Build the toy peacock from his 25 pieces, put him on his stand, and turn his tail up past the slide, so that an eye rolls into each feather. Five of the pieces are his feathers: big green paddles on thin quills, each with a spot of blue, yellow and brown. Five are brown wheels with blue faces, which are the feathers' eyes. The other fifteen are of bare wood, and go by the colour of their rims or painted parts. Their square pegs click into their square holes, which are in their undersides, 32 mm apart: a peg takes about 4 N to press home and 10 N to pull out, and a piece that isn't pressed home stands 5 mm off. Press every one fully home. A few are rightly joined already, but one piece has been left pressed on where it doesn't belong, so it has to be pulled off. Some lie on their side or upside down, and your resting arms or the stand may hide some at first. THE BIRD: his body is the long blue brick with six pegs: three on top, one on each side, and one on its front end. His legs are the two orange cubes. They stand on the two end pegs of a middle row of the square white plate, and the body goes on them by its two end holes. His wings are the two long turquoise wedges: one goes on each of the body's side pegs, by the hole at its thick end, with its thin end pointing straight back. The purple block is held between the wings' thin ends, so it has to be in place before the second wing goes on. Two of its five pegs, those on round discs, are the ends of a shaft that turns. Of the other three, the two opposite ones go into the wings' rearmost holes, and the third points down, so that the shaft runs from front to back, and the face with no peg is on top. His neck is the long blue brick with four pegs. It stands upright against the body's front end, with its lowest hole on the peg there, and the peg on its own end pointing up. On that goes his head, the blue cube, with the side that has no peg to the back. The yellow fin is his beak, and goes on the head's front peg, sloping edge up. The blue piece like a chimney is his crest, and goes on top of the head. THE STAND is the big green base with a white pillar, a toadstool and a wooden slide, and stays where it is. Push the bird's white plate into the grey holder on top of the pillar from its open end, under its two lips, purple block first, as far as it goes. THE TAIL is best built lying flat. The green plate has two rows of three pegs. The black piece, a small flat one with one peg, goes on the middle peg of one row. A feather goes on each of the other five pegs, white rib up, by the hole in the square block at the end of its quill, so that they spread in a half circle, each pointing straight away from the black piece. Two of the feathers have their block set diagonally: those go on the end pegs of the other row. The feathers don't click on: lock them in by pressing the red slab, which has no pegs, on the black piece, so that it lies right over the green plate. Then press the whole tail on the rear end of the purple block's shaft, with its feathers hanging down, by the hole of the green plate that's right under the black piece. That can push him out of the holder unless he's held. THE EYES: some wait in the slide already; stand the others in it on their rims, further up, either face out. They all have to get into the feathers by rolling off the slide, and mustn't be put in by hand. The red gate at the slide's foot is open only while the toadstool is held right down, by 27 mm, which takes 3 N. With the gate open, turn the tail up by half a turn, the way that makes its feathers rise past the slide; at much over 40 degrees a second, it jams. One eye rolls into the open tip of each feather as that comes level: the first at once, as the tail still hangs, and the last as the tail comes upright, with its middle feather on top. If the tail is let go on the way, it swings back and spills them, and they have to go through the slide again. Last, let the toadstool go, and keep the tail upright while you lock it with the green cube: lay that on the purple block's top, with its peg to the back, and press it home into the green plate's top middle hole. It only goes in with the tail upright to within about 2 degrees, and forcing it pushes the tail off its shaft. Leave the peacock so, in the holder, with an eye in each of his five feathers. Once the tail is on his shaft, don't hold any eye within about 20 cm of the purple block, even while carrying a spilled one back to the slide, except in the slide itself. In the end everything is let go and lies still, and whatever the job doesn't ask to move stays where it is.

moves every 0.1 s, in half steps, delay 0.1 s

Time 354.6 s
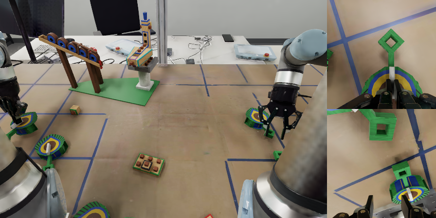C542 R594625348482576438591489460043 L356628376492597476406500534007

R529500412490454522500
R525500424490460520500
R519500436492468518500
R515500450494474514500
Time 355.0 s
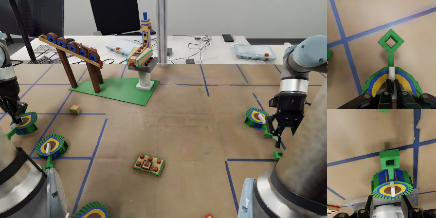C542 R597625338488572432598496479043 L356628376492597476406500534007

R512500464496482510500
R508500478498488506500
R504500488498494504500
R502500494
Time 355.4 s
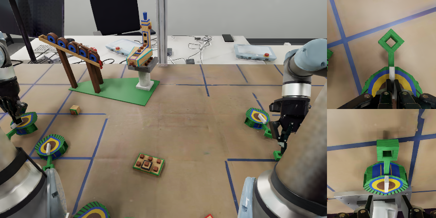C542 R599625333490571430599500486043 L356628376492597476406500534007

hold
hold
hold
hold
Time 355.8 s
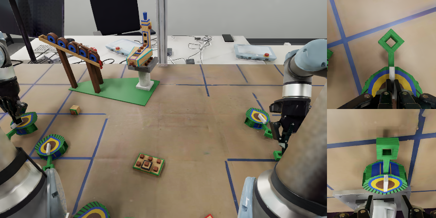C542 R599624333490571430599500486043 L356628376492597476406500534007

R500508494500500500489
R498516486500500500489
R498524478500500500489
R496528474
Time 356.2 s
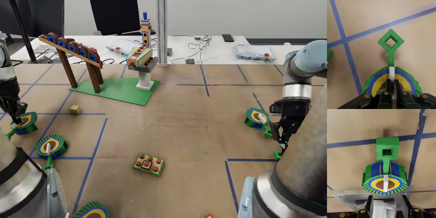C542 R598626331490570430599500486033 L356628376492597476406500534007

R496530470
R496532470
R498524478
R498524478
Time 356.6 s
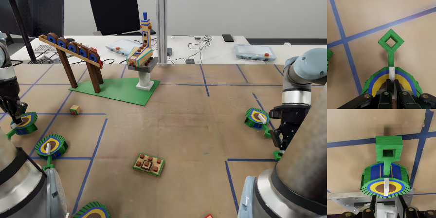C542 R598629328490570430599501486033 L356628376492597476406500534007

R498522478
R498520480
R498518480
R498518482
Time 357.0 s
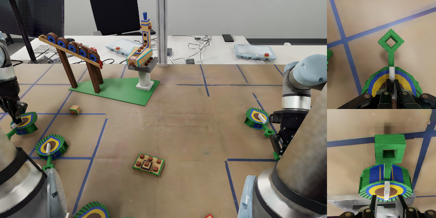C542 R598632326490570430599501486033 L356628376492597476406500534007

R498514486
R498512488
R498510490
R500508494502502500467
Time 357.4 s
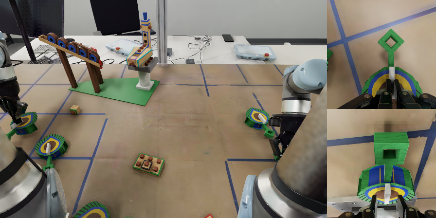C542 R597634324490570430599501486033 L356628376492597476406500534007

R500506496502502500467
R500502498502502500467
hold
R500500500500500500480
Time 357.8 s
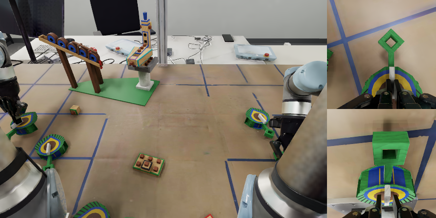C542 R597634323489571430599501486007 L356628376492597476406500534007

R500500502500500500493
R500500502500500500493
R500500502500500500493
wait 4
R500490500
R500482500
R500472500
R500466500
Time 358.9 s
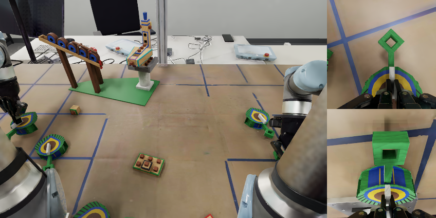C542 R597633324489570430599501486007 L356628376492597476406500534007

R500462500
R500462500
R500470500
R500480500
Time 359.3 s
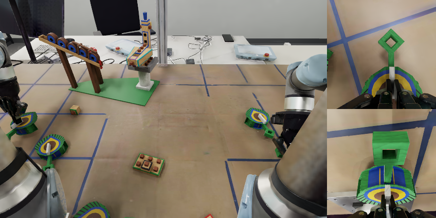C542 R597629324489570430599501486007 L356628376492597476406500534007

R500488500
R500494500
hold
hold
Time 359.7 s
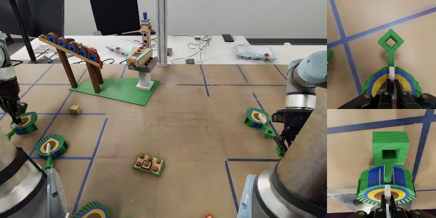C542 R597627324489570430599501486007 L356628376492597476406500534007

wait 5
R496500502500496500493
R486500510500490500493
R470500524500478500493
R450498539500464500493
R427500553498450500493
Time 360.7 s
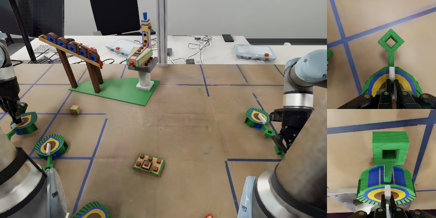C542 R595627325493571430600500491007 L356628376492597476406500534007

R399498563498436500493
R371500569498426500493
R343500568498416500493
R315502562498408500493
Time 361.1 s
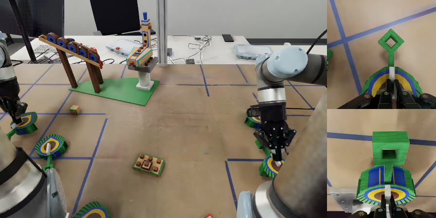C542 R583627333512570430598500518007 L356628376492597476406500534007

R293504548498402498493
R272504531498398498493
R262506507498398498493
R258506485498400498493
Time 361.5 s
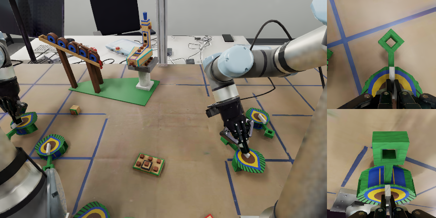C542 R558627339540570441583500556007 L356628376492597476406500534007

R262508461500404498493
R273508443500410498493
R293510430500418500493
R323508426500428500493
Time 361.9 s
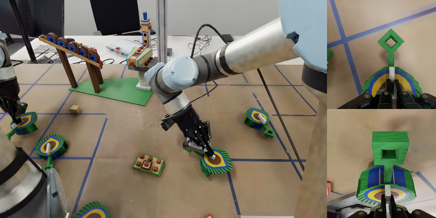C542 R530628335560570460555500583007 L356628376492597476406500534007

R357508432498442500493
R397506445498458498493
R434504463498472498493
R462504478500484498493
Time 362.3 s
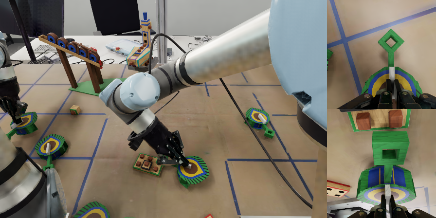C542 R513629327568569475535500594007 L356628376492597476406500534007

R480502488500492500493
R492502494
R496502498
hold
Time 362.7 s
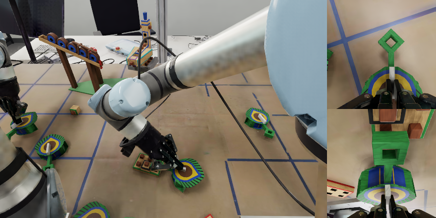C542 R511629326568569477532500595007 L356628376492597476406500534007

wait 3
R500504496
R500506494500502500493
R500506494
R500508494
R502510496
R502510496
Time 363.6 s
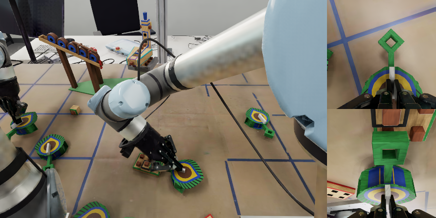C542 R511630325568570477532500595007 L356628376492597476406500534007

R502510498
R502510498
R500510498
R500508500
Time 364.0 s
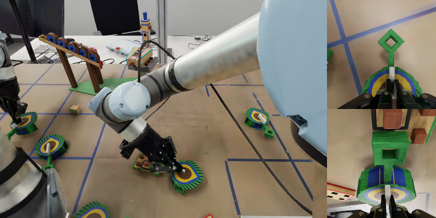C542 R511631325568570477532500595007 L356628376492597476406500534007

R500508500
R502508500
R502508498
R502508498
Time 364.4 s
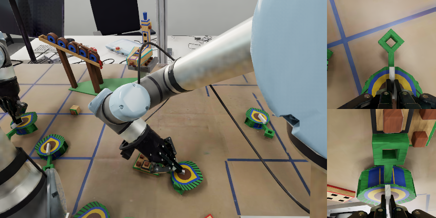C542 R510632325568570477532500595007 L356628376492597476406500534007

R502508498
R502508498
R502510500
R502510500
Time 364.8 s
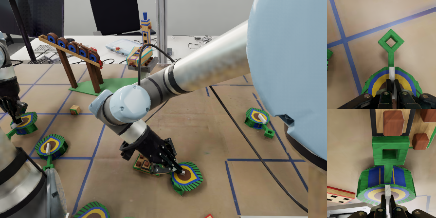C542 R511633325568570477532500595007 L356628376492597476406500534007

R502510500
R502508500
R502504500
hold
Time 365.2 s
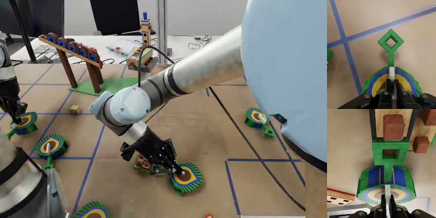C542 R511634325568570477532500595007 L356628376492597476406500534007

hold
hold
R502500500500500498514
R500500500500500498514
R500500500500500500514
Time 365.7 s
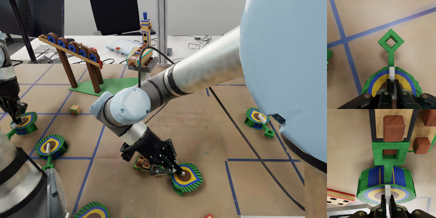C542 R511634325568569477532500595007 L356628376492597476406500534007

R500500500500500500514
R498500500500500500506
hold
hold
